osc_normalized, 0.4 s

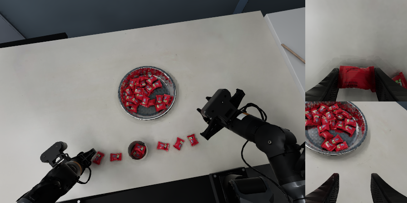R 255 -229 197, 62 31 -72, 61 -77 19, 39. L 171 217 30, 22 5 -97, 50 -86 7, 42. Camera 115 -43 760, 31 -5 -95, -18 -98 -1

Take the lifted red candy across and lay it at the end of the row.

[-0.016, -0.039, -0.006, -0.027, -0.016, -0.010, 0.20, -0.002, 0.004, -0.059, 0.000, 0.000, 0.000, 0.25]
